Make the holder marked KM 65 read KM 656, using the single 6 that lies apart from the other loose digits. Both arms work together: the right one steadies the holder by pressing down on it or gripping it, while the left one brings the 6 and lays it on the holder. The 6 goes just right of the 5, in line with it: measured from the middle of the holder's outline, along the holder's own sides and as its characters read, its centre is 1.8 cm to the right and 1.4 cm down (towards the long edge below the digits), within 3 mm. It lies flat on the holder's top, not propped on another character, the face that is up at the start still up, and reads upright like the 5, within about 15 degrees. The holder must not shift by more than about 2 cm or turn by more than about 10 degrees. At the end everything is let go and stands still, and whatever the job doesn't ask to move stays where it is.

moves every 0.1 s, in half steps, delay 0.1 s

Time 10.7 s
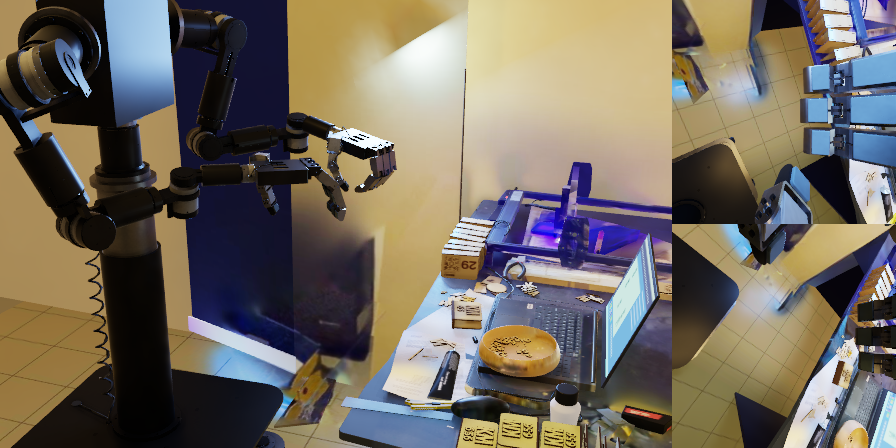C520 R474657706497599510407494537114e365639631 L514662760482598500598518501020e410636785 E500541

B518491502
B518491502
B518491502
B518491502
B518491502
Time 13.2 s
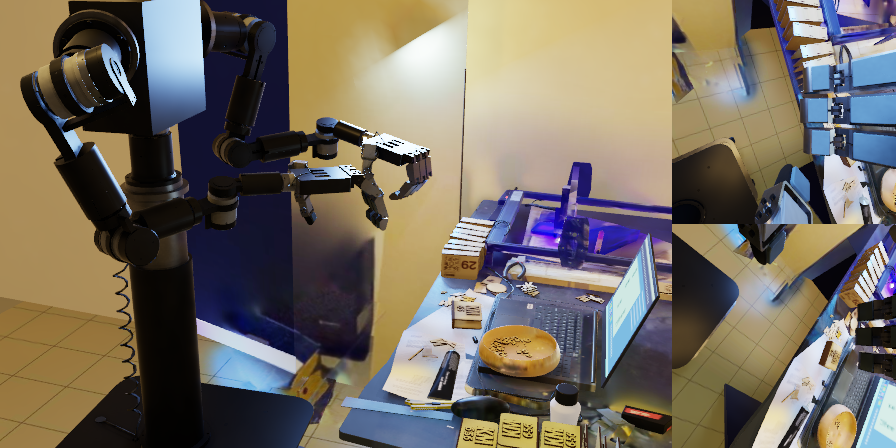C520 R498657688497599509407494535114e390639611 L537662744482598500598518503020e433636766 E500541

B518491502
B518491502
B518491502
B518491502
B518491502
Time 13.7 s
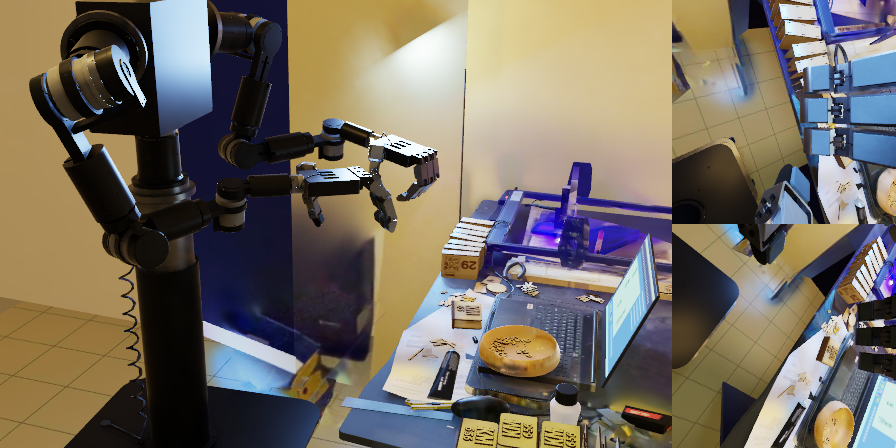C520 R502657685497599509406494535114e396639607 L542662741482598500598518503020e437636762 E500541

B518491502
B518491502
B518491503
B518492502
B518492502
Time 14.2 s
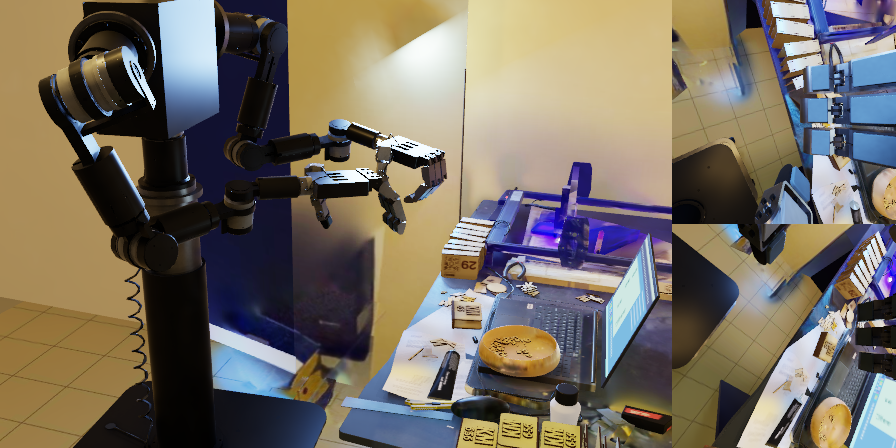C520 R507657682497599509406494534114e401639604 L546662737482598500598518504020e442636759 E500541

B518492502
B518491502
B517491502
B517491502
B518491502
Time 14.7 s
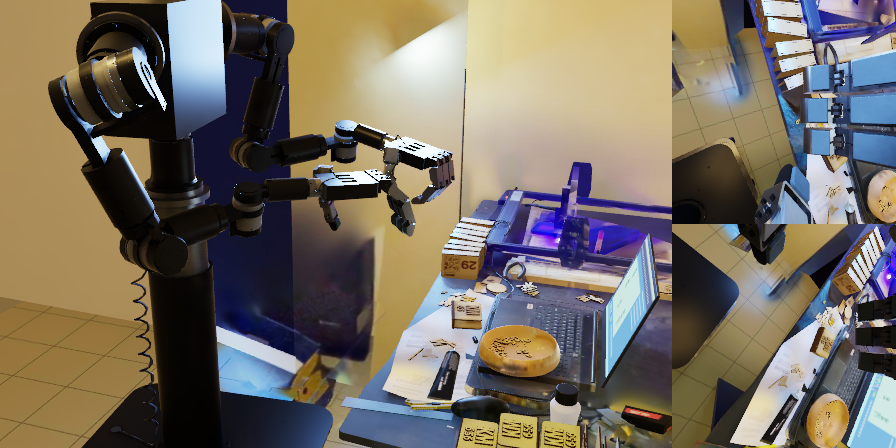C520 R512657678497599509406494534114e406639600 L551662734482598500598518504020e447636755 E500541

B518491502
B518491502
B518491502
B518491502
B518491502
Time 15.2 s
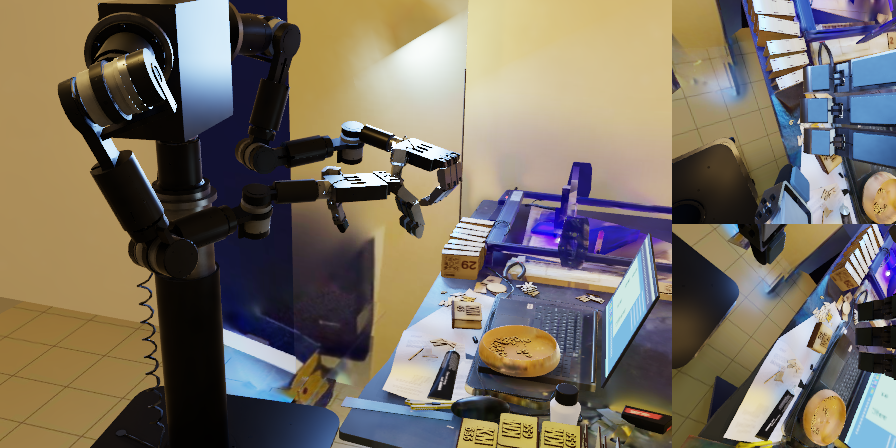C520 R517657675497599509406494533114e411639596 L556662731482598500598518504020e451636752 E500541

B518491503
B518491502
B518491502
B518491502
B518491502
